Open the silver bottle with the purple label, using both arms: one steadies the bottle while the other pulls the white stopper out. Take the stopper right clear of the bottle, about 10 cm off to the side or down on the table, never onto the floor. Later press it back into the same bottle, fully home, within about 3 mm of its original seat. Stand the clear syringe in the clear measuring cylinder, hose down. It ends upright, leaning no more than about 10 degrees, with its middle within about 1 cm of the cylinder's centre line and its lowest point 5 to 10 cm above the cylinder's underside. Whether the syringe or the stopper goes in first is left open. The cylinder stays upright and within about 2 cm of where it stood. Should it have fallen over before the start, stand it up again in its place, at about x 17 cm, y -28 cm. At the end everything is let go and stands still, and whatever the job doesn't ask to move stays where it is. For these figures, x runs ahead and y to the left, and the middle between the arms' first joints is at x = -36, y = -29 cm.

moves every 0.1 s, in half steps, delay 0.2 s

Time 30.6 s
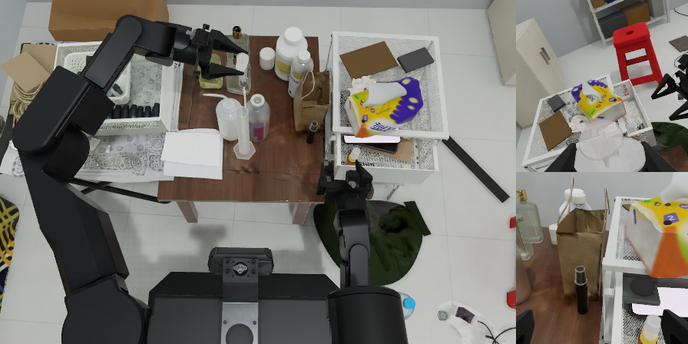C569 R554758356493517598600499507084e568771234 L496693385597523488481530406041e404676335

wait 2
L496502499
L492504501
L490508500
L487510502
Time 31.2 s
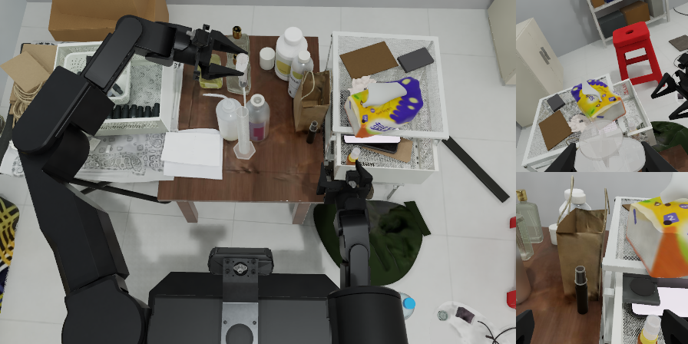C569 R554758356493517598600499507084e568771234 L496694385597523488481530407041e404676335

L489514502
L494518501
L498518502
L498516500
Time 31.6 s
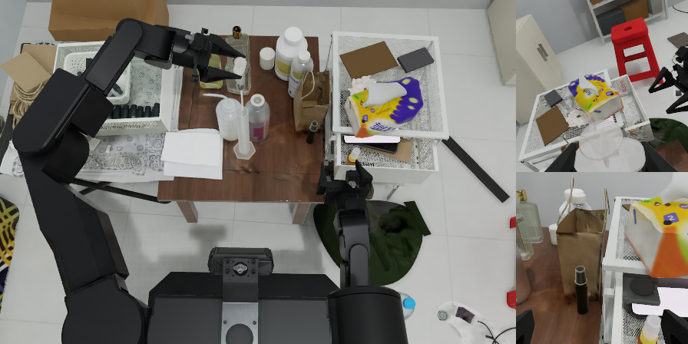C569 R554758356493517598600499507084e568771234 L494697385596524488481530406041e404678335

L498518500
L498522498
L501536496
L501546494500500500490
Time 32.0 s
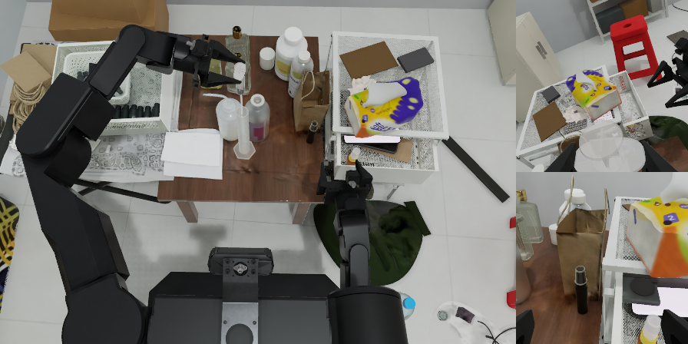C569 R554758356493517598600499507084e568771234 L494703385596524488481530406041e404681335

L499528494
L499522496
L498522498
L499530496
